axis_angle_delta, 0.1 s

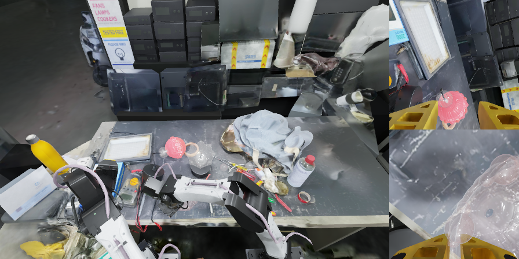R 202 152 62, 21 7 -97, 69 -72 10, 6. L 251 358 295, 89 22 -41, 46 -30 84, 31. Camera -114 49 842, 70 0 -71, -3 -100 -3

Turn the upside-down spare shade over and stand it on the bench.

right position: 0.0 -2.3 -2.3; rotation: -0.99 -0.06 0.09 6.1; gripper: 0.0
left gripper: 3.0
